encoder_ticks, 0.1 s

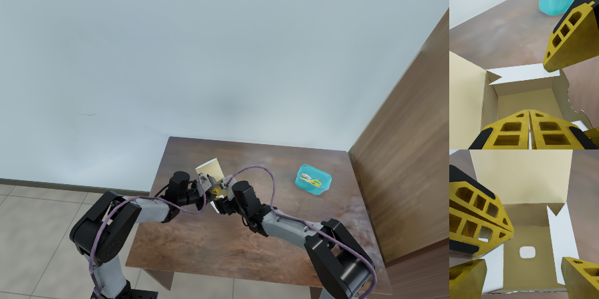R joints 42 105 58 11 1 0, 369 12 80, 61 51 -61, 65 -76 0, 64. L joints -23 107 46 32 32 16, 384 52 75, 48 -77 -42, -85 -52 0, 0. Camera -46 0 864, 64 3 -77, 8 -100 3
2523,3247,2702,2171,2059,2054,64,1787,3265,2566,2412,2409,2234,0

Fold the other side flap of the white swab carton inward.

2520,3248,2700,2170,2053,2051,63,1788,3267,2565,2396,2410,2241,0
